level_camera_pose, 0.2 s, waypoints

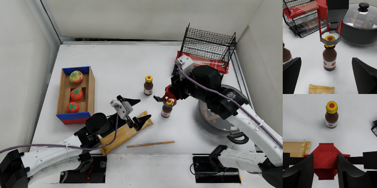R 136 671 415, -55 50 67, 78 1 62, 32. L 10 723 338, 83 -8 55, 55 0 -84, 79. Camera 951, 1 87 49, 100 -1 0
R534668354445550567578501562032 L502681334583492555555500416079

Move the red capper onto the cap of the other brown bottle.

R534669354445549568578501562000 L502681334583492555555500416080
